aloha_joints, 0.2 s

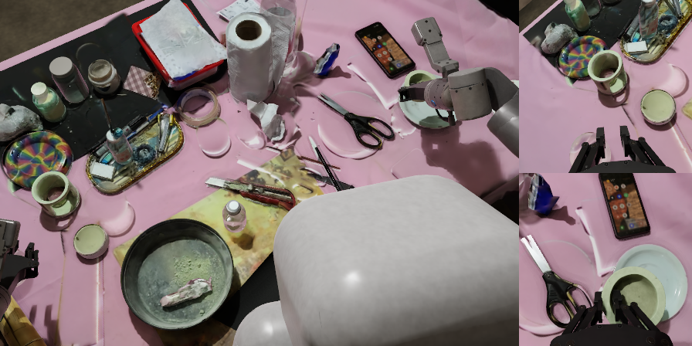R joints 33 52 -45 -89 78 48 -29, 551 -321 133, 60 -1 -80, 11 -99 9, 12. L joints 35 28 -42 -110 -3 27 -47, 343 490 150, 76 -6 -64, -28 -93 -25, 20. Camera 5 113 1034, 41 -8 -91, -19 -98 0
[0.614, 0.482, -0.736, -1.922, -0.048, 0.472, -0.817, 0.27, 0.584, 0.912, -0.780, -1.555, 1.368, 0.835, -0.514, 0.17]

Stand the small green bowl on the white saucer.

[0.628, 0.436, -0.667, -1.845, 0.051, 0.366, -0.696, 0.27, 0.621, 0.874, -0.824, -1.347, 1.273, 0.769, -0.378, 0.00]
